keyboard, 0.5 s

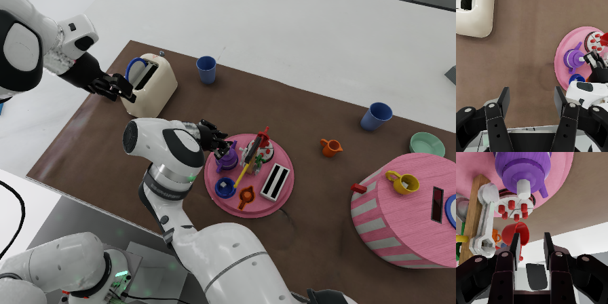R -10 694 378, 57 73 36, -49 -5 87, 30. L -275 513 404, 30 94 15, 93 -25 -28, 61. Camera 859, -1 90 43, 100 1 0

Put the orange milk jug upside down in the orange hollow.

R> d76 r57 w35 k3 e3 j11 L> x1
